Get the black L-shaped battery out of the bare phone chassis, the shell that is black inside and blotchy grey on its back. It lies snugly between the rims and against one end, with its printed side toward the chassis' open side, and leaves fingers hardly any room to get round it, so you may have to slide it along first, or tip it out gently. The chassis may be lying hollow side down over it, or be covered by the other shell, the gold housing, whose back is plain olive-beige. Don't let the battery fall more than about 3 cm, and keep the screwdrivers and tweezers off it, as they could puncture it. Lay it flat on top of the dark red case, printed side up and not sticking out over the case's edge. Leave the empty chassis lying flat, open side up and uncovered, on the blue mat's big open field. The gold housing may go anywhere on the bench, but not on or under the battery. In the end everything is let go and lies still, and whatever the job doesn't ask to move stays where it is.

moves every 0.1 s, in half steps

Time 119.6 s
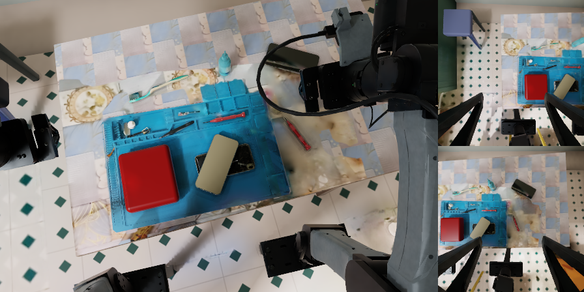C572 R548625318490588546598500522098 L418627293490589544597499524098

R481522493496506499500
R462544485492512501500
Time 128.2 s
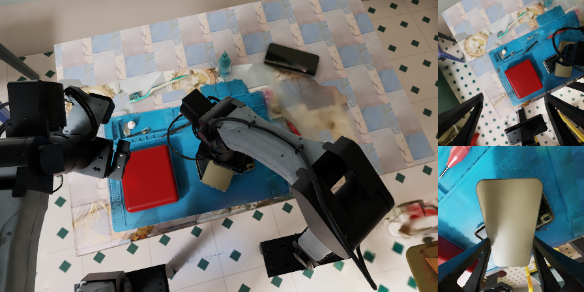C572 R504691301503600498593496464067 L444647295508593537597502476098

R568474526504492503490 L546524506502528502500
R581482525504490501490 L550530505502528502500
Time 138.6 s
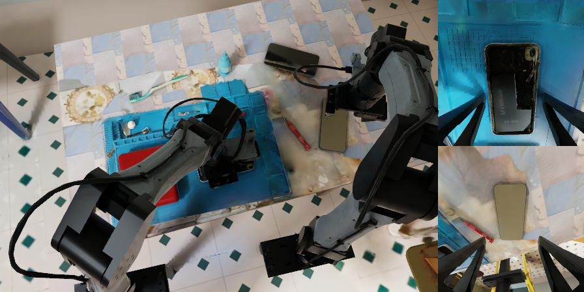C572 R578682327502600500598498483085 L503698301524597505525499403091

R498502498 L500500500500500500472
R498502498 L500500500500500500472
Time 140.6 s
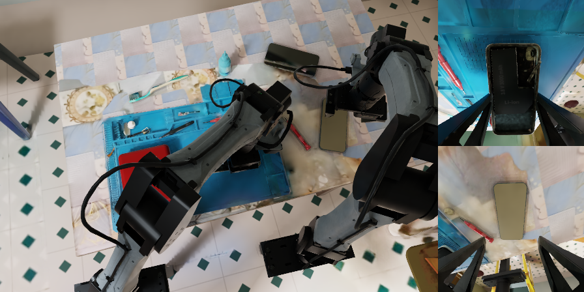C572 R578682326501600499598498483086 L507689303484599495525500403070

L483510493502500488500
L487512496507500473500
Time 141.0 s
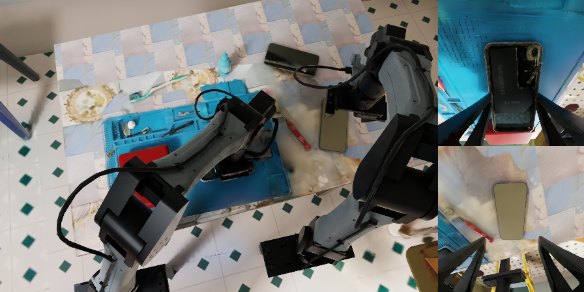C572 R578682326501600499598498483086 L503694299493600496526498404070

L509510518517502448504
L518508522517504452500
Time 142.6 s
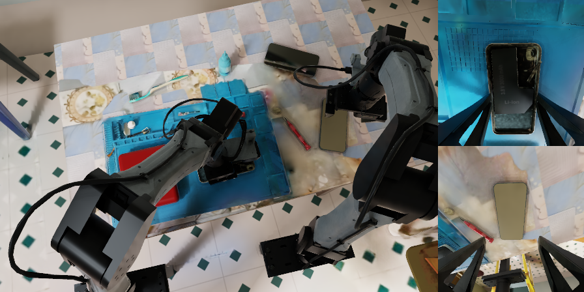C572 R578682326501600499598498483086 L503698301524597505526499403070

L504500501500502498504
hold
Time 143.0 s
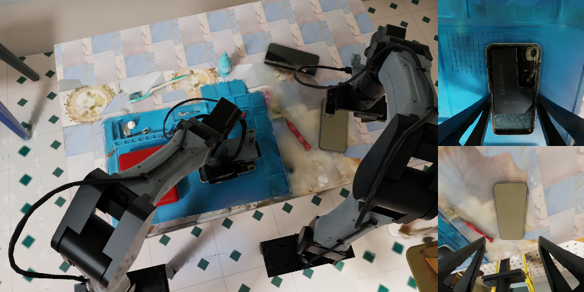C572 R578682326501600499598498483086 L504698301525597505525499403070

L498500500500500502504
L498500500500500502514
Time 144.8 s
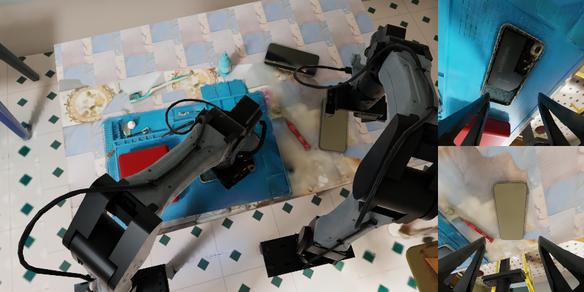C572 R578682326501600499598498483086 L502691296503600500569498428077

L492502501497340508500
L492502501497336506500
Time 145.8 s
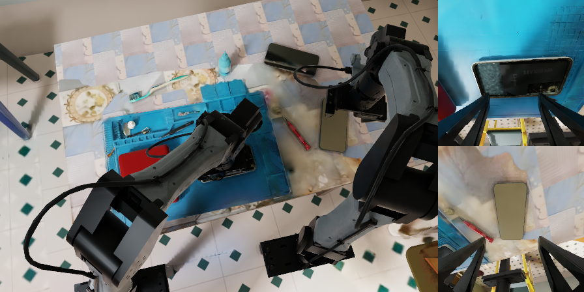C572 R578682326501600499598498483086 L501694296502600500598498521077

L492530501501492506500
L490530500501494506500
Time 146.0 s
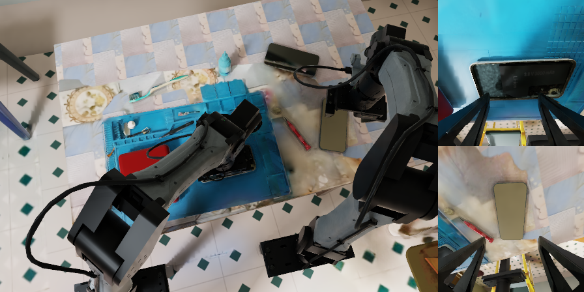C572 R578682326501600499598498483086 L501696296502600500597498522077

L490526498501496506500
L490520498501496506500
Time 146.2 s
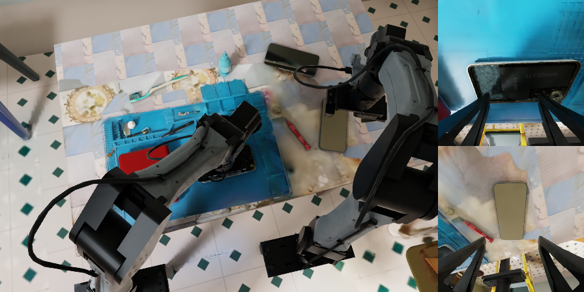C572 R578682326501600499598498483086 L501697296502600500597498523077

L490514498501496506500
L490512498499496506500
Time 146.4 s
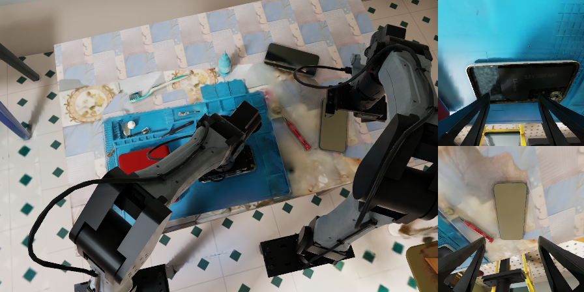C572 R578682326501600499598498483086 L502697297502600501597498523077

L489512496499498508500
L489512496499498508500
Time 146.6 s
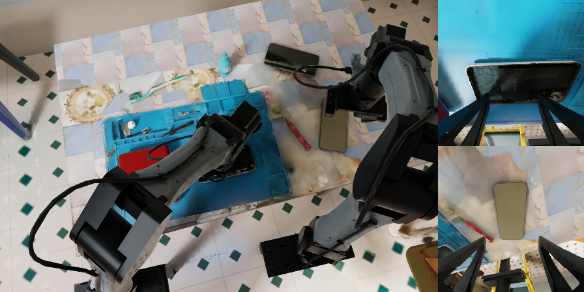C572 R578682326501600499598498483086 L502697297502600500597498523077

L491510496499498506500
L490506498
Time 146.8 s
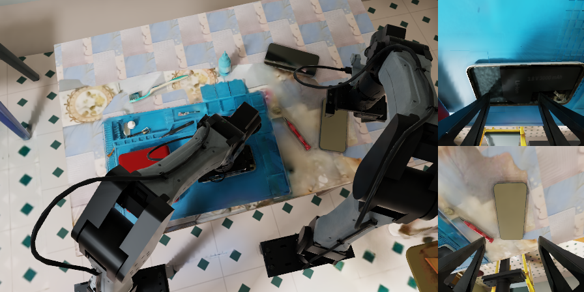C572 R578682326501600499598498483086 L501698296500600500597500524077

L494502499
L496502499
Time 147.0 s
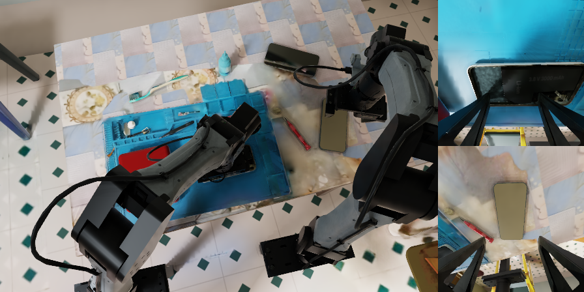C572 R578682326501600499598498483086 L501698296500600500597500524077

hold
hold
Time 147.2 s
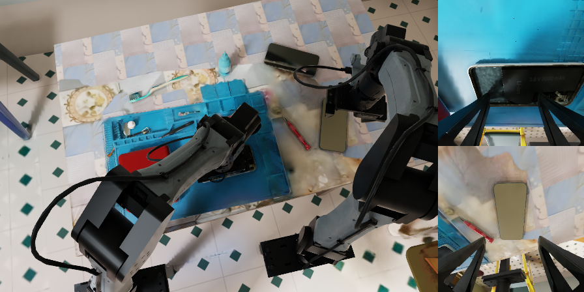C572 R578682326501600499598498483086 L501698296500600500597500524077

hold
L498502498500500502460
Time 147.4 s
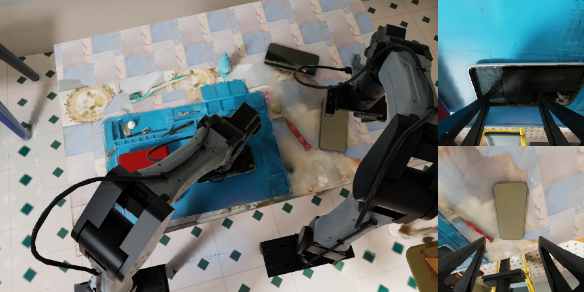C572 R578682326501600499598498483086 L500698296500600500597500524068

L500502498500500502460
L498502498500500502478
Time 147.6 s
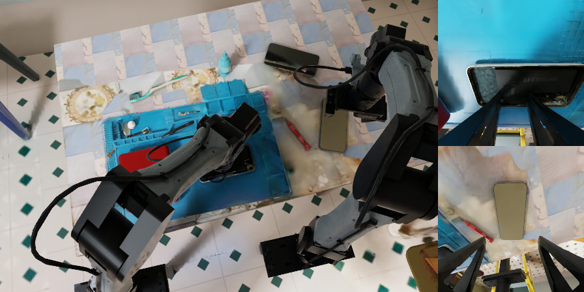C572 R578682326501600499598498483086 L500698296500600501597500524044

L498502498500500502493
L498502498500500502493
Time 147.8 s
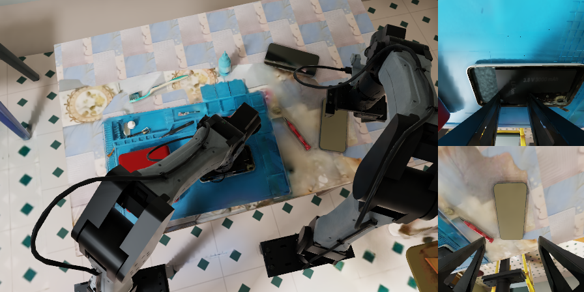C572 R578682326501600499598498483086 L500698296500600501597500524044

L498502498500500502493
L496482497
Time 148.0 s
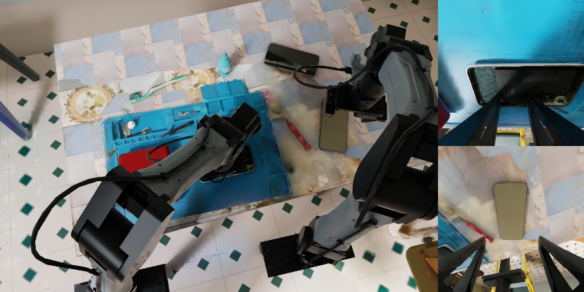C572 R578682326501600499598498483086 L500698296499600501597500524044

L494460497500498500490
L477436492500488500490
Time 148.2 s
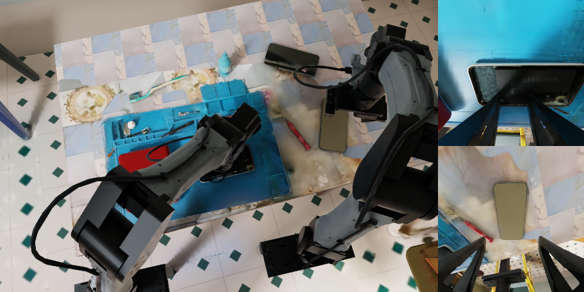C572 R578682326501600499598498483086 L500698296498600499597502525044

L463412489500478500490
L448404485503464496490
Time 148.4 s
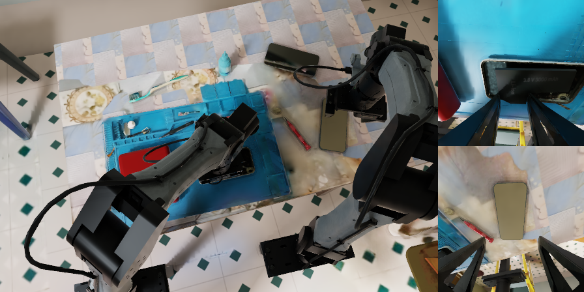C572 R578682326501600499598498483086 L497694294496600498596505529044

L435406488505452493490
L448432493505462493490
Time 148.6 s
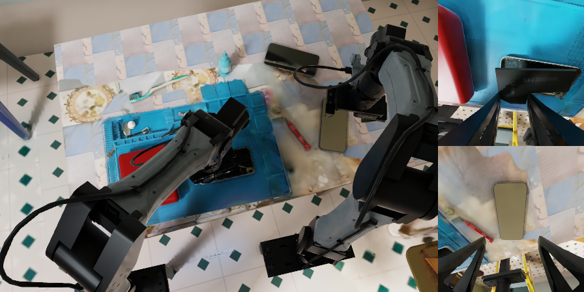C572 R578682326501600499598498483086 L492688293497600499592503540044

L444458484503460496490
L440474481503456496490
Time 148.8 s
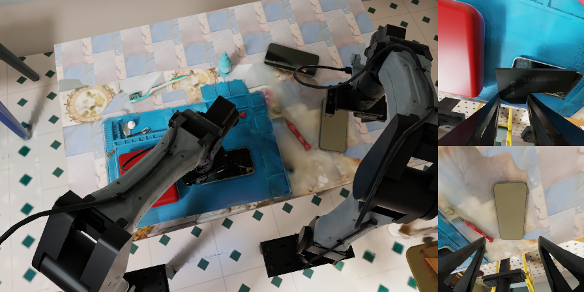C572 R578682326501600499598498483086 L487687292496600498587504548044

L427476477505448497490
L424468484507442493490
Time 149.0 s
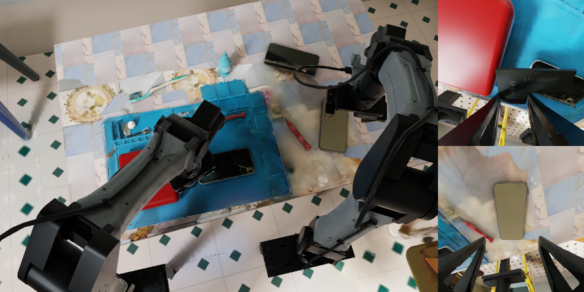C572 R578682326501600499598498483086 L480687289495600496580506560044

L427466489509442494490
L429472487509442494490
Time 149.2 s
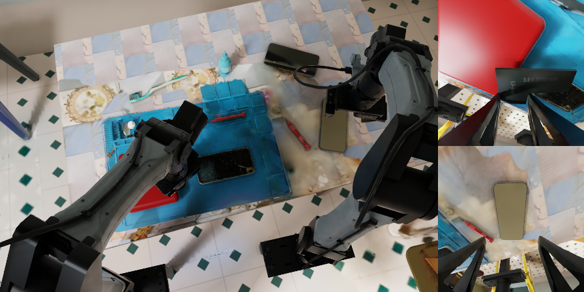C572 R578682326501600499598498483086 L474685287496600497570505571044

L431480486509446495490
L439486487509452495490
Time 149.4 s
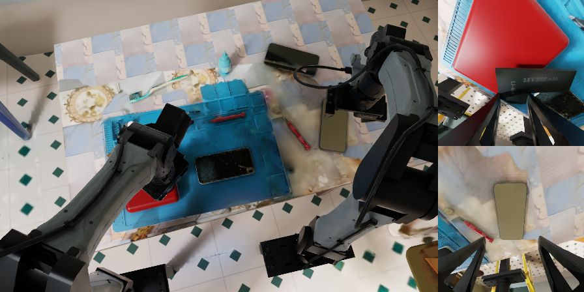C572 R578682326501600499598498483086 L467685285496600496559506580044

L456488494509462495490
L469494501509470494490
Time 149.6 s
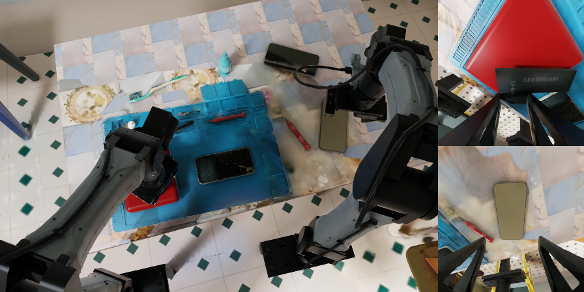C572 R578682326501600499598498483086 L463686283496600495551506586044

L479500506511478494490
L482500507511480494490
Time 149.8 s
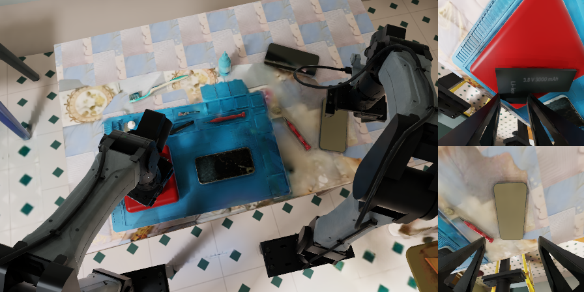C572 R578682326501600499598498483086 L461687282496600494546507588044

L488498510511484494490
L491492515513488494490
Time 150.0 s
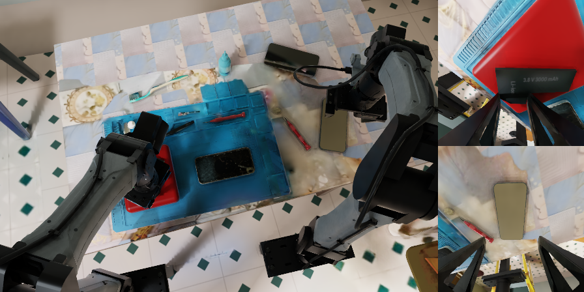C572 R578682326501600499598498483086 L460689282496600494543507590044

L497494516513492494490
L499496516513494494490
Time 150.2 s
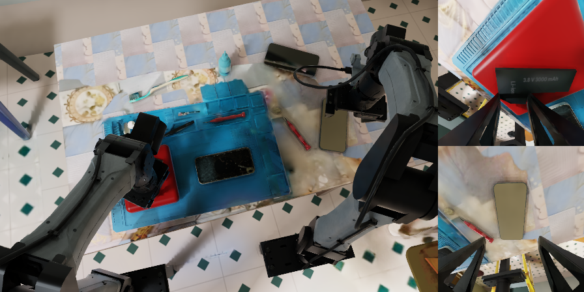C572 R578682326501600499598498483086 L459689282496600495542506591044

L500500514511494494490
L498504514511494494490
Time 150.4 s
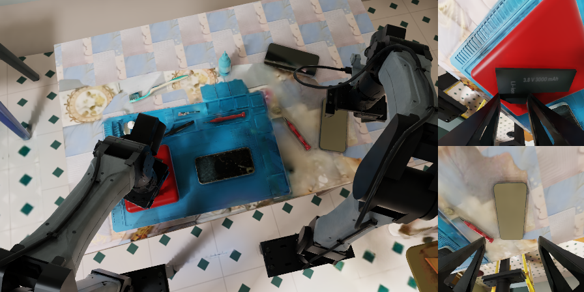C572 R578682326501600499598498483086 L459689282497600496541505591044

L498502512509496495490
L498500510507496495490
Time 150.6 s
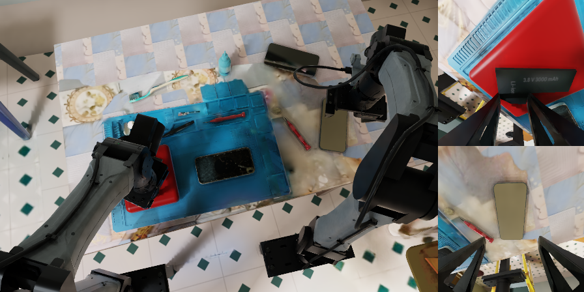C572 R578682326501600499598498483086 L459690282497600497541503591044

L498500510505496497490
L499500508505496497490
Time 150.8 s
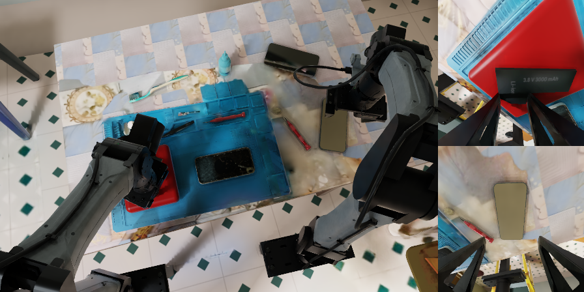C572 R578682326501600499598498483086 L459690283498600498541503591044

L499500508505498497490
L499498506
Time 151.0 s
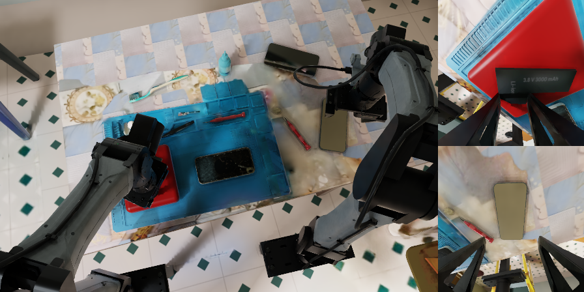C572 R578682326501600499598498483086 L459690283498600498540502592044

L499498506
hold
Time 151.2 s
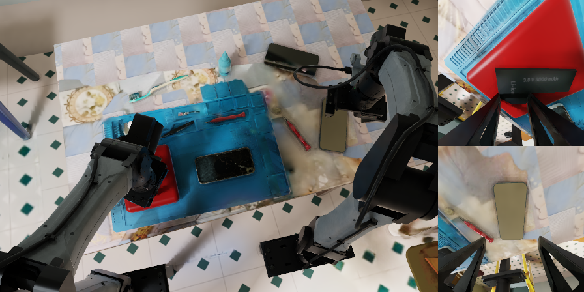C572 R578682326501600499598498483086 L459690283498600499540502592044

hold
hold
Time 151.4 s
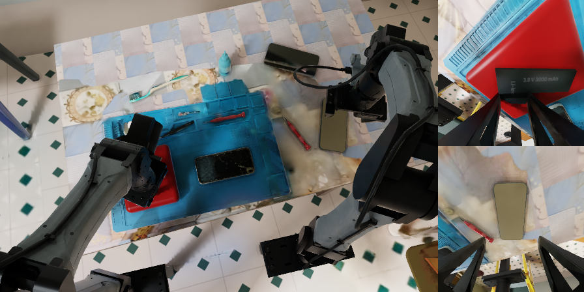C572 R578682326501600499598498483086 L459690283498600499539501592044

hold
L502498500500500500518
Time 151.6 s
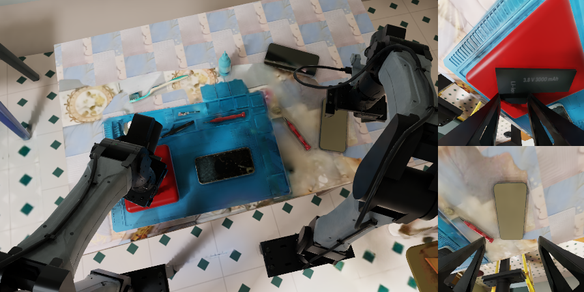C572 R578682326501600499598498483086 L459690283498600499539501592044

L502498500500500500518
L502498500500500500513
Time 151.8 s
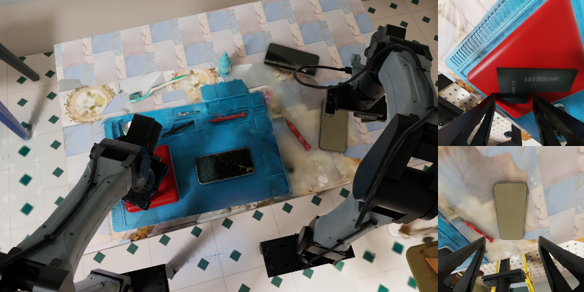C572 R578682326501600499598498483086 L459690283498600499539502592060

L502498502
L502498502
L502498502
L502492502
L502488502
L502464502
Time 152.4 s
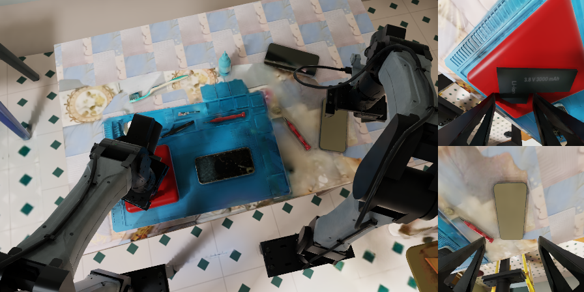C572 R578682326501600499598498483086 L459690283498600499539502592060

L502440502
L504402503
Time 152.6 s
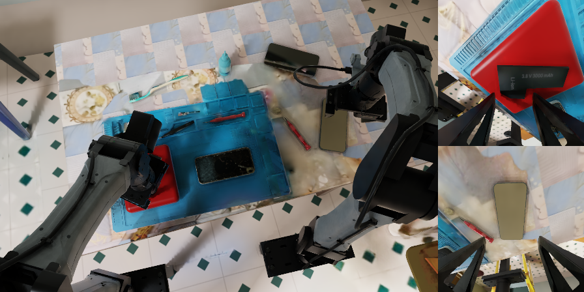C572 R578682326501600499598498483086 L459687284498600499539502592060

L502378498
L500408490
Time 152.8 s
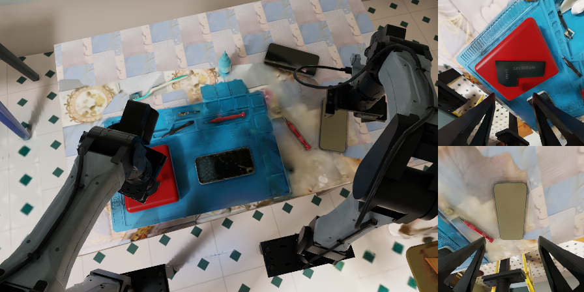C572 R578682326501600499598498483086 L459678286499600502539498592060

L496450479494500501500
L495488473489500502500
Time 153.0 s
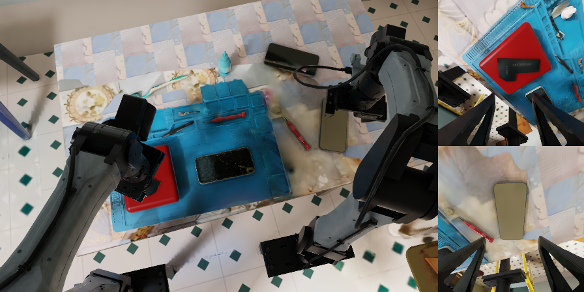C572 R578682326501600499598498483086 L459673286499600502539498592060

L497496481492500501500
L498496487
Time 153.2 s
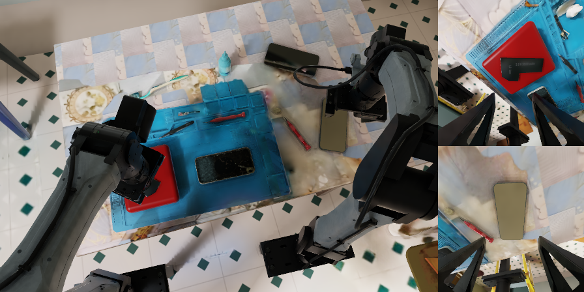C572 R578682326501600499598498483086 L459673285499600501539500592060

L499496492
L501496494
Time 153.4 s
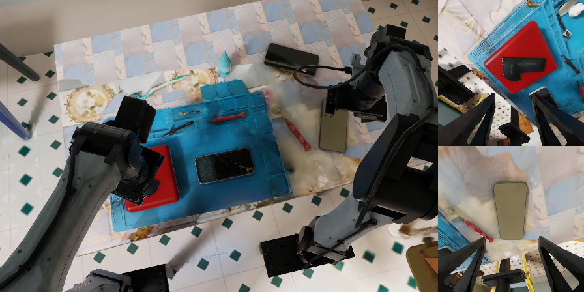C572 R578682326501600499598498483086 L459673284499600499539501592060

L500496498
L502496500
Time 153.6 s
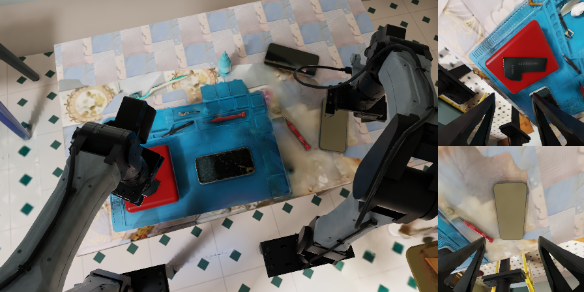C572 R578682326501600499598498483086 L459673283498600499539502592060

L502496502
L502496502
L502496502
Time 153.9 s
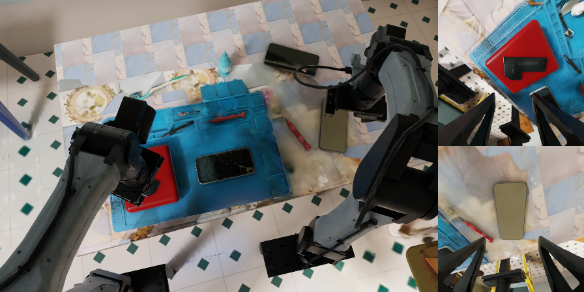C572 R578682326501600499598498483086 L459673283499600499539502592060

L501496504
L501498504
hold
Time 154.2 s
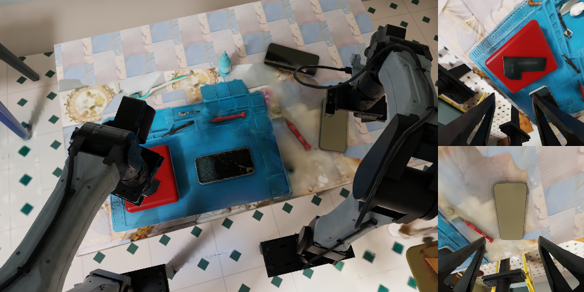C572 R578682326501600499598498483086 L459672283499600499539501592060

hold
hold
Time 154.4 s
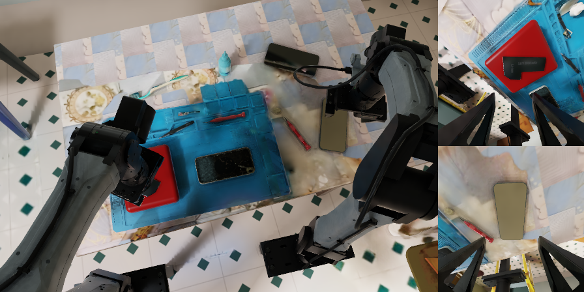C572 R578682326501600499598498483086 L459672284499600499539501592060

hold
hold
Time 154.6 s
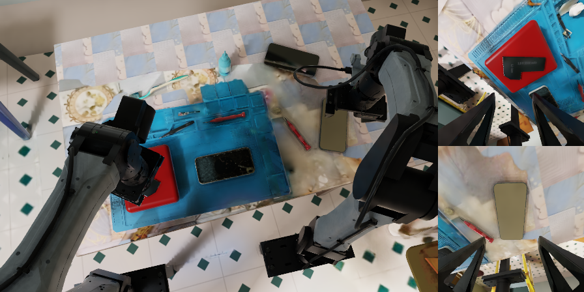C572 R578682326501600499598498483086 L459672284499600499539501592060

hold
hold
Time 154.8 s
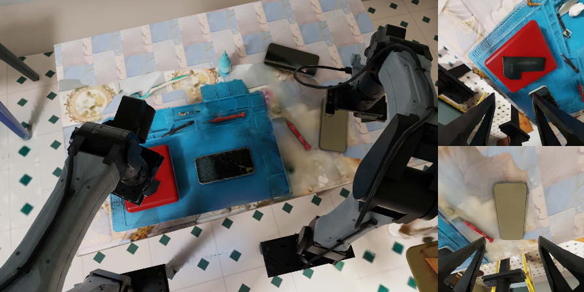C572 R578682326501600499598498483086 L459672284499600499539501592060

hold
hold
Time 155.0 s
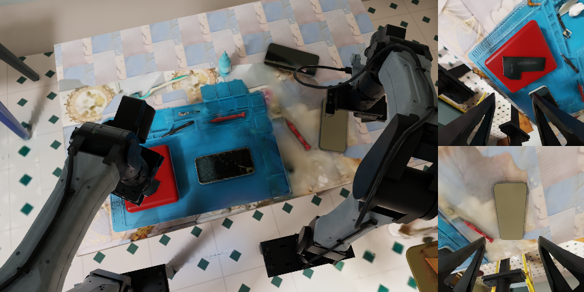C572 R578682326501600499598498483086 L459672284499600499539501592060

hold
hold
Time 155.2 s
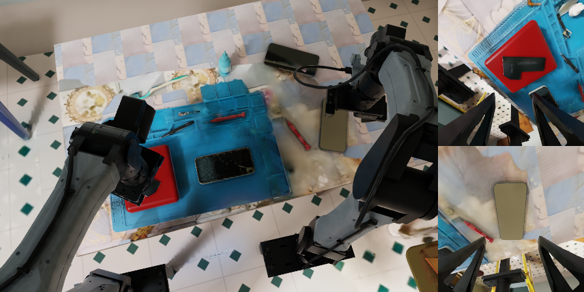C572 R578682326501600499598498483086 L459672284499600500539501592060

hold
hold
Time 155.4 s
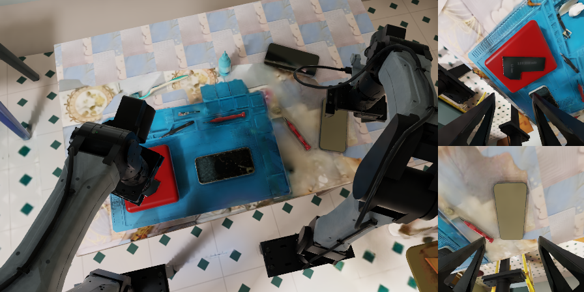C572 R578682326501600499598498483086 L459672284499600500539501592060

done
